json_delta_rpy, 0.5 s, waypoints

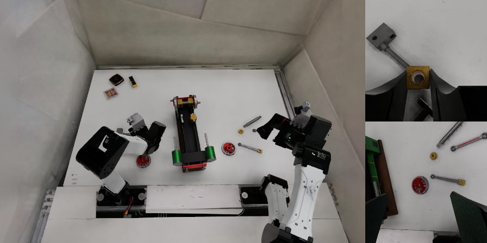R 195 -299 227, 80 17 -58, -13 -89 -44, 95. L 306 269 31, 71 58 -40, 62 -78 -1, 30. Camera -178 44 953, 51 0 -86, -1 -100 0

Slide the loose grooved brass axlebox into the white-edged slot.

{"right": {"position": {"x": -0.2, "y": 0.9, "z": -0.2}, "rotation": {"roll": 0.5, "pitch": 0.3, "yaw": 0.2}}, "left": {"position": {"x": 23.9, "y": -6.3, "z": 14.0}, "rotation": {"roll": -7.6, "pitch": 4.3, "yaw": 1.5}, "grip": 0.17}}
